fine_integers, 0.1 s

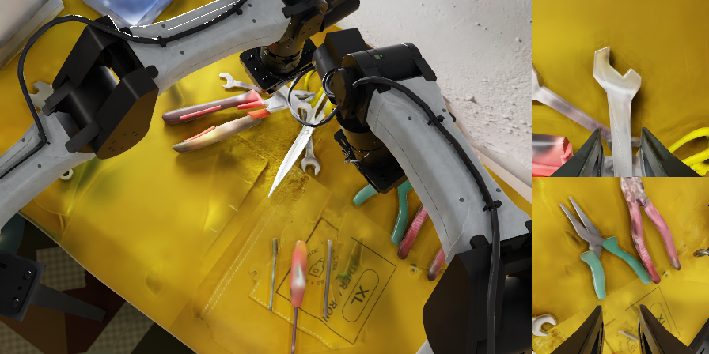R 296 -195 118, 5 -46 -89, -62 -71 34, 31. L 419 -10 25, 7 -6 -100, 79 -61 9, 31. Camera 2 -3 845, 30 -5 -95, 30 -94 14
29638,-19504,11757,25480,-8637,2800,3083,41872,-1045,2543,27391,13488,531,3115

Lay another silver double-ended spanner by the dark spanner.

29810,-19161,12753,25818,-8852,2994,3158,41938,-1050,2242,27371,13484,506,3236
